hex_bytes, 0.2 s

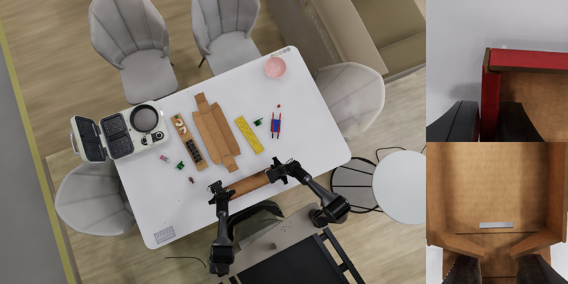R 331 1462 40, -20 98 -8, -41 -2 91, 21. L 36 1472 -91, 1 100 -2, 92 0 40, 9. Camera 1497, -1 99 15, 100 1 0

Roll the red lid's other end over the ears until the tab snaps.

8087FE802800800800C3A800800800800800800FFF
